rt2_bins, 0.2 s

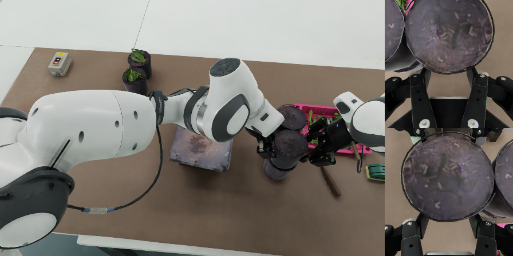R 403 -274 151, 4 49 -87, 100 -8 0, 56. L 409 -189 148, -5 -49 -87, -100 9 1, 56. Camera -10 5 864, 54 6 -84, 9 -100 -1

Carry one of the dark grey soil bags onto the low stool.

0 125 142 156 128 128 128 92 125 136 156 128 128 128 92
